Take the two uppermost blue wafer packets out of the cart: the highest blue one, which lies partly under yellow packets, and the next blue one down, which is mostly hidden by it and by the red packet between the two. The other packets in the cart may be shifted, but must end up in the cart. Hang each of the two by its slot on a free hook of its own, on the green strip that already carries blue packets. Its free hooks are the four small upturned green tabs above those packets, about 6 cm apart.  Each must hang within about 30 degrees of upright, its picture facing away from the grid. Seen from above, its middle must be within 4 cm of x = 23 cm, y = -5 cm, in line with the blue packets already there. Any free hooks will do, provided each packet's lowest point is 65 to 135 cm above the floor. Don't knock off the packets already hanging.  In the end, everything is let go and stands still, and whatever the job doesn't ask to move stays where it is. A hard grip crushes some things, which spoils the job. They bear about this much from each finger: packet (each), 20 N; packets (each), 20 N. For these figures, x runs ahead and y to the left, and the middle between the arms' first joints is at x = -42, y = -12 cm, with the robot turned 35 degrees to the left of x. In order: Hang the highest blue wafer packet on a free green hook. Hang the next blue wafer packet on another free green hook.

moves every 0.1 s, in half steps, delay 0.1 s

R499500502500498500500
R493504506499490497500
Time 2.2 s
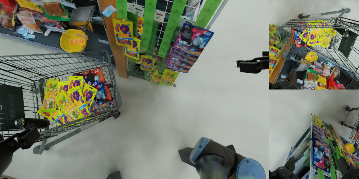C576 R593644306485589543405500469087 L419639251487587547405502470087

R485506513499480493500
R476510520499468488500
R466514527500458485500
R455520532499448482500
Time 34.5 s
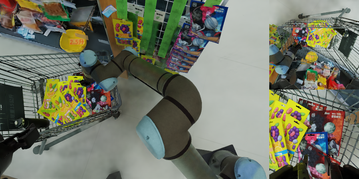C576 R440775322488599494587514548036 L419639251487587547405502470087

R496534494502506496500
R499510497
hold
hold
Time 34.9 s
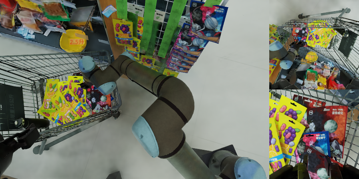C576 R439779321489599495588512545036 L419639251487587547405502470087

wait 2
R502510505497498501500
R505522509497496503500
R505520509
R505522509498496504500
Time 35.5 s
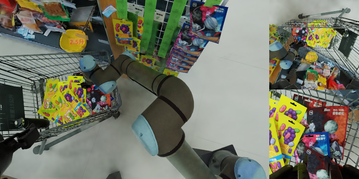C576 R439781322488599493587514547036 L419639251487587547405502470087

R507526508498496505500
R507522508
R508524506
R507526508497496503500
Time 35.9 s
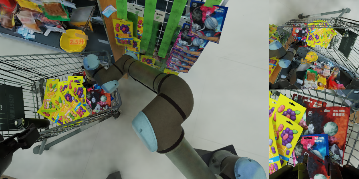C576 R440784323486599492586516548036 L419639251487587547405502470087

R506524507
R505520509498496504500
R505524509498498504500
R505522509
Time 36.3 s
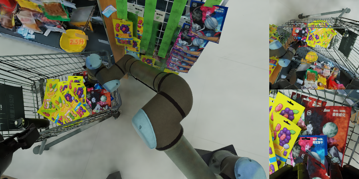C576 R441788325484598491585519550036 L419639251487587547405502470087

R506524507497496503500
R505524509498496504500
R506522507
R506522507498498504500
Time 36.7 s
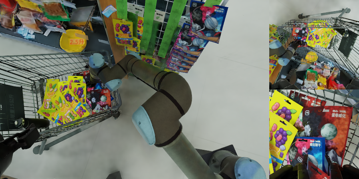C576 R442792327482598489583521551036 L419639251487587547405502470087

R506528505
R505536504497498503500
R502536501
R500524500
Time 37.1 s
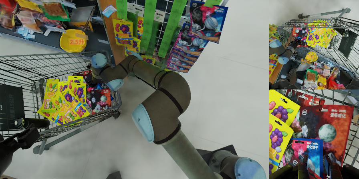C576 R443797327481597487582523552036 L419639251487587547405502470087

R500522500
R498522499498500504500
R489522491495500506500
R480510487493500510500
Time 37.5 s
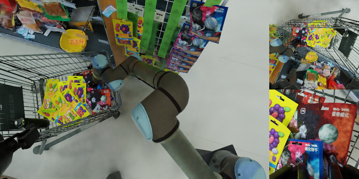C576 R442800327479597487582525552036 L419639251487587547405502470087

R475502482492500512500
R473498481491500516500
R476496480488500517500
R476494480486500516500
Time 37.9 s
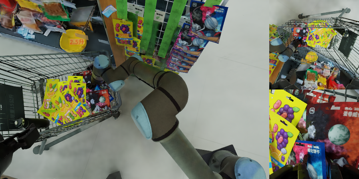C576 R437800324470593481579536550036 L419639251487587547405502470087

R478492481487498514500
R477490483488496512500
R476488485491496511500
R476486485492496507500
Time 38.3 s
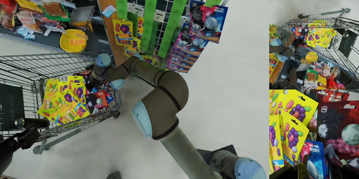C576 R432797321463589474575546548036 L419639251487587547405502470087

R485492489494498504500
R486492487495496502500
R484492486495496502500
R485492489
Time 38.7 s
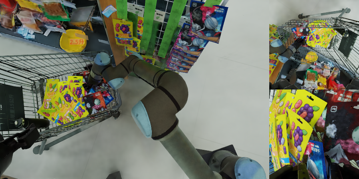C576 R429795319461587470573549548036 L419639251487587547405502470087

R486492487496496500500
R484488486496494498500
R486490487498494499500
R486490487498494499500
